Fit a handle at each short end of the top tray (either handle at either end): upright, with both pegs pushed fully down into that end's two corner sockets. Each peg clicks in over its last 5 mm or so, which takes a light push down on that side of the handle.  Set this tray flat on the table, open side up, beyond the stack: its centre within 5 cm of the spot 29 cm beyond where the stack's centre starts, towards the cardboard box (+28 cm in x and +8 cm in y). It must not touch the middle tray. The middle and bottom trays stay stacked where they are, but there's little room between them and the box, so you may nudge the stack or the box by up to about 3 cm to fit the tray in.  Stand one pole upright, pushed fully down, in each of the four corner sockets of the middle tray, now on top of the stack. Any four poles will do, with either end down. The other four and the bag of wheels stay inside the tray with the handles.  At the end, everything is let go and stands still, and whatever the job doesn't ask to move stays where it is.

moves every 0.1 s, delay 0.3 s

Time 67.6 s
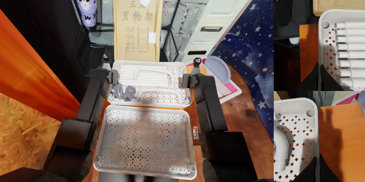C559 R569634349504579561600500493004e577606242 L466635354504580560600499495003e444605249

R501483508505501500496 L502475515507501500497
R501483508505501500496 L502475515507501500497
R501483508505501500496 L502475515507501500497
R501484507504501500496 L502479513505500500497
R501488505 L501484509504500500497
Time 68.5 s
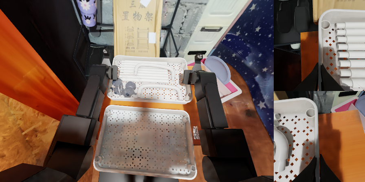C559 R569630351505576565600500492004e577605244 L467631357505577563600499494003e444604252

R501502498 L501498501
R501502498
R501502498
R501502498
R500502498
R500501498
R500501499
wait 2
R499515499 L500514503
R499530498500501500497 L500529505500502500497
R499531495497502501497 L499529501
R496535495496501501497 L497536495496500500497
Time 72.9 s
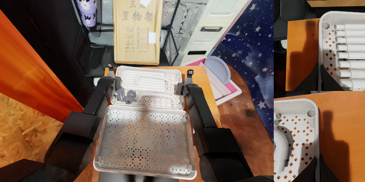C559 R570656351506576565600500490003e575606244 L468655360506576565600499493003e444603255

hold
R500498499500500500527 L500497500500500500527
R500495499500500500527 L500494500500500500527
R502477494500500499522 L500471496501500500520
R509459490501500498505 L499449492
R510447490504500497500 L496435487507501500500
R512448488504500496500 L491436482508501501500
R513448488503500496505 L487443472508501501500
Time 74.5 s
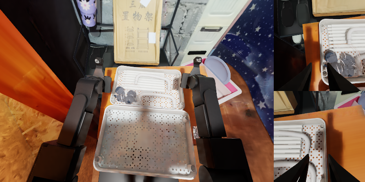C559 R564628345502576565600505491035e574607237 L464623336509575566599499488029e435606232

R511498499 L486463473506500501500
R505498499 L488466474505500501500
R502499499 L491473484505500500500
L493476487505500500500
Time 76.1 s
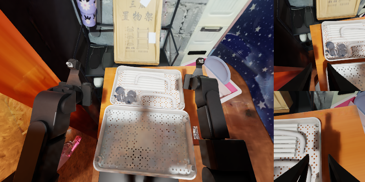C559 R568629344505576565600501490035e576607236 L456600314510570571599500485029e424602215

L499492497
L499492497
L499492497
L499494498
L498497499
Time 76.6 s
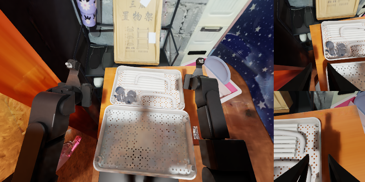C559 R568629344505576565600501490035e576607236 L456599313511570571599500485029e424602214

L499498500
hold
hold
hold
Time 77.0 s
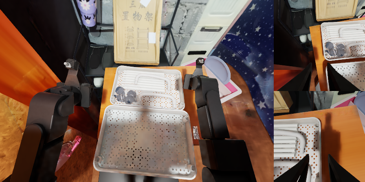C559 R568629344505576565600501490035e576607237 L456598312511569572599501484029e423602214

R496499502500498500500e501499502
R484498508500495501500e501498508
R467496516500490502500e502497518
R447493524500483503500e501495530
R433489529500478503500e501492541
R425489527499475502500e502488547
R420490522498472499500e502484551
R419491517497471497500e501480556
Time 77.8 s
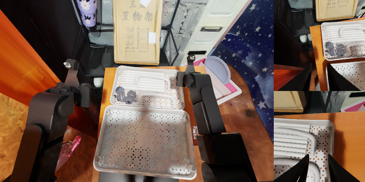C559 R551626350490576565599505509035e577605245 L456598312511569572599501484029e423602214

R421492511497470495500e500475558
R429496505496468492500e500469559
R440501500495469488500e499464559
R456506498495471485500e498459558
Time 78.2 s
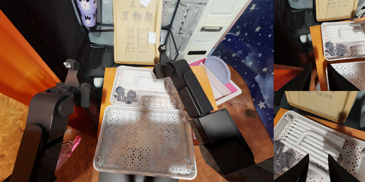C559 R523623355470577556590505543035e577599262 L456598312511569572599501484029e423602214

R470510497495473483500e498455554
R489513499495476480500e497452550
R506514503496479477500e497449546
R520511509496484477500e496448541
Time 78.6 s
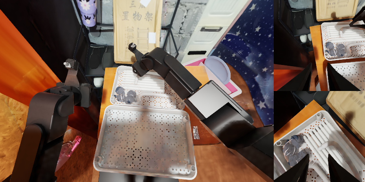C559 R497622353461586532559497581035e576583286 L456598312511569572599501484029e423602214

R533508514496487476500e496447536
R542504520498490476500e496448531
R549498524499493478500e496451526
R551493525499496480500e497454520
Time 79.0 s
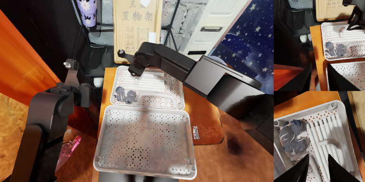C559 R499626353478596519535490593035e574567301 L456598312511569572599501484029e423602214

R551489527500498481500e496459516
R546486525500499484500e496464513
R538485521500501488500e496470510
R532487517501501490500e498477507
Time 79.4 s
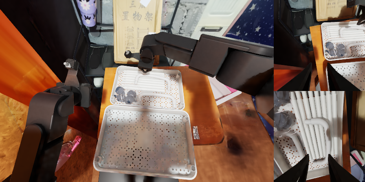C559 R515626360503599515521484597035e573550310 L456598312511569572599501484029e423602214

R522491512501501493500e498485504
R510494507500501497500e498492502
R504496504
R502495504
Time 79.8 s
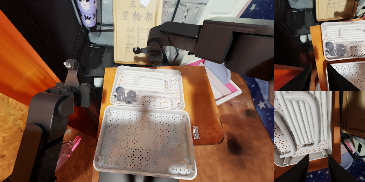C559 R527622366517597515518482597035e572540314 L456598312511569572599501484029e423602214

R500495503
R500495503
R500495503
R501496504
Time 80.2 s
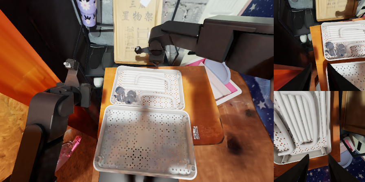C559 R529622367519597515517482597035e572539314 L456598312511569572599501484029e423602214

R500498502
R499499500
R498500499
R498499500
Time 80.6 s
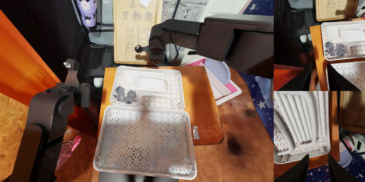C559 R530621368519597515518481596035e572539314 L456598312511569572599501484029e423602214

R498499500
hold
R500506500e500507500 L499507500e500507499
R500513500e500513500 L500514500e500513499
R499520500e500520500 L500521499e500520499
R499527500e500527500 L500527499e500526499
R499531500e500531500 L500531499e500531499
R500535500e500535500 L500536500e500535499
R501539499e501539500 L499540499e500539499
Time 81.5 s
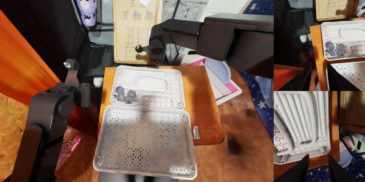C560 R531623366520597515520481596035e572541312 L456600312512569572599501483029e422604214

R498542497e501542500 L499543497e499542500
R495545495e500543501 L498545498e499547502
R493543496e499542502 L499545498e499551505
R491541497e500542503 L499545498e499555507
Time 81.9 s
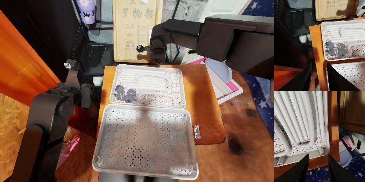C560 R534623366521596516520480596035e573541310 L458600311512568573598501482029e423603212

R491536497e501536504 L500539498e499554509
R492531496e503530505 L500533498e499552511
R493527496e504526505 L500528499e498550512
R494525497e504525505 L500526500e498548512
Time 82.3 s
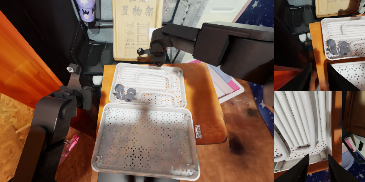C560 R532628368521596515520480596035e571546312 L455605312511568572598502483029e422604211

R495523498e504523505 L500524500e498546512
R497521500e505522505 L500523501e498544511
R498521500e504522504 L500521501e498542511
R497523499e504523504 L500521502e498540510
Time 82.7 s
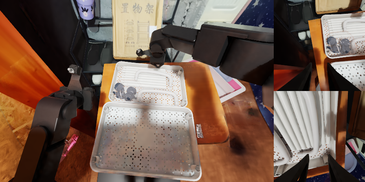C560 R527629367520597514520482596035e567546312 L452606311511570571599502483029e419604211

R499522499e504522503 L500519503e498538510
R500522499e504522503 L500519503e498536510
R502522500e504522502 L500518503e498533509
R504523500e505523501 L500519503e499531508
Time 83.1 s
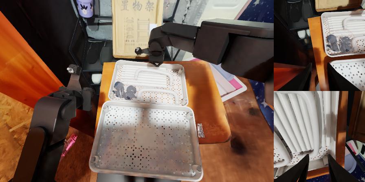C560 R532626365519597514520482596035e572544310 L458605309512570570598502482029e424604210

R505523500e505523501 L501518504e499529507
R504523500e504523500 L501519503e500527505
R504522500e504522500 L501519503e500525504
R504522500e503521500 L501519502e500523503
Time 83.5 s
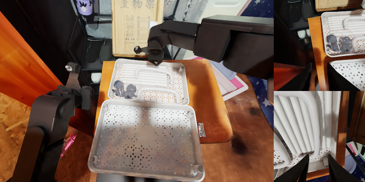C560 R532626363519597515518482597035e574544310 L459604307511570571599501484029e426606208

R504520500e504520500 L501518502e500521503
R504518500e504519499 L501516503e500519503
R504515500e504516499 L501513503e500516503
R504513500e504513499 L501510503e500513503
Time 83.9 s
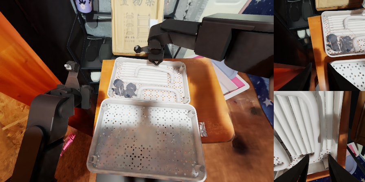C560 R525619369519597515518482597035e567537316 L452597313511570571599501484029e419600215

R504510500e503510499 L501507503e500510503
R504507500e503507499 L501504503e500507503
R504505500e503504499 L500503502e499504502
R504503499 L500501501
